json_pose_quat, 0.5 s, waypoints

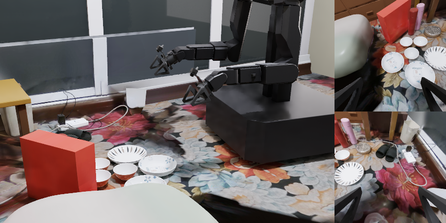R 607 -270 384, 85 -8 -53, -2 -99 13, 99. L 606 276 378, 84 11 -53, 1 -98 -18, 99. Base. Camera 1155 1714 895, -28 -90 -34, -95 30 0
{"right": {"position": [0.607, -0.270, 0.384], "rotation": [0.062, 0.874, 0.025, 0.482], "gripper": 0.099}, "left": {"position": [0.606, 0.276, 0.378], "rotation": [0.081, -0.875, 0.038, -0.476], "gripper": 0.099}, "base": [0.000, 0.000, 0.000]}

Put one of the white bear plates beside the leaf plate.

{"base": [0.024, 0.000, 0.000]}
